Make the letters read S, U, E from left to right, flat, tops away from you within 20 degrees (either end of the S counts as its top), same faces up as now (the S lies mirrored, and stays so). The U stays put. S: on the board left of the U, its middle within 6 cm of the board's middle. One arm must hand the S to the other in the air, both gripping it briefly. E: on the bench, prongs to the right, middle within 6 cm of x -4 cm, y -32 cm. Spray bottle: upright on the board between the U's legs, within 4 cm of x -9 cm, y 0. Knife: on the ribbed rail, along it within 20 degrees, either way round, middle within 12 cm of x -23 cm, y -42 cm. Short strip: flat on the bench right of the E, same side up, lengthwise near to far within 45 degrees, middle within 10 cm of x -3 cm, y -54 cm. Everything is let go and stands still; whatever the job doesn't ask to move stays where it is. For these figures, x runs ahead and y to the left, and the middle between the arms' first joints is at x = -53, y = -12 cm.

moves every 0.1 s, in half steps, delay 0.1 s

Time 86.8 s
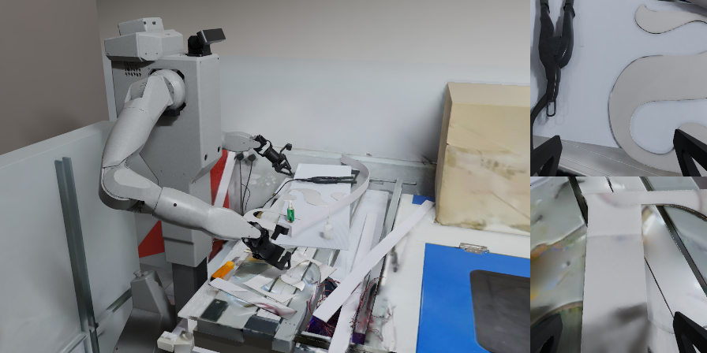C520 R510719615542576549574503433086e386637580 L530700808574567498498499400089e381661818

R516522522499500498500
R513516512
R509510507
R508510504
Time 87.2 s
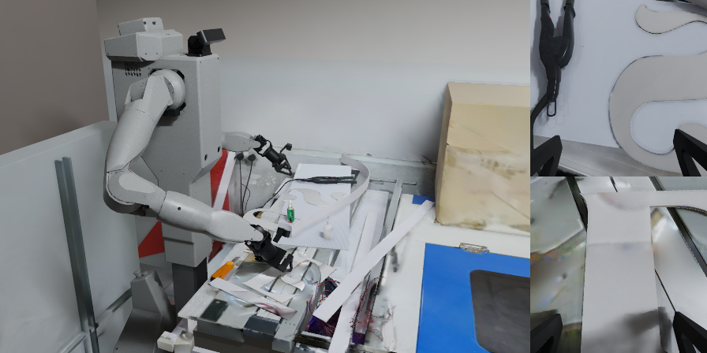C520 R511723619542577549574502433086e388640582 L530700808574567498498499400089e381661818

R508510504
R508508504
R508508504
R508508504
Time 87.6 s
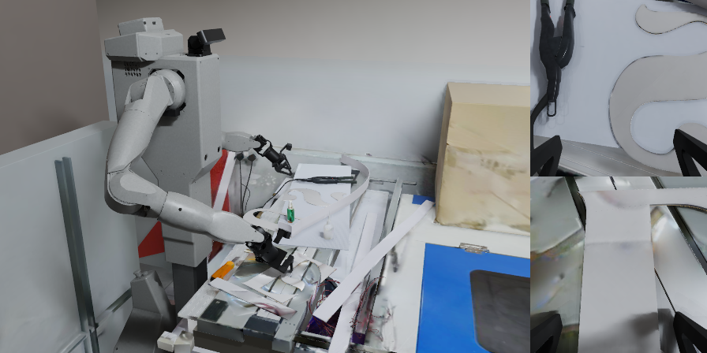C520 R512724618541577549575503433087e389641582 L530700808574567498498499400089e381661818

R508508504
R508506504497502499460
R508506504497502499460
R504508505498502501460
